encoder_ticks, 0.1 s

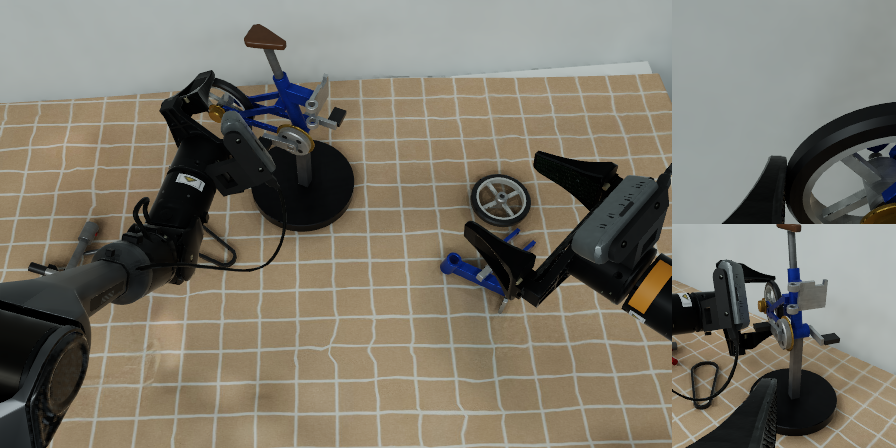R joints -5 65 -25 -66 -48 47, 307 -177 249, 78 61 -15, 62 -78 3, 99. L joints -19 122 -67 -5 -44 65, 544 96 134, 94 -31 -13, -26 -41 -88, 79. Camera 12 26 776, 48 -6 -88, -13 -99 0
1993,2789,1761,1301,1506,2580,99,1827,3441,1289,1987,1548,2784,79

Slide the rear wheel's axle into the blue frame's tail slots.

1993,2789,1761,1301,1506,2580,100,1824,3437,1289,1976,1550,2790,39
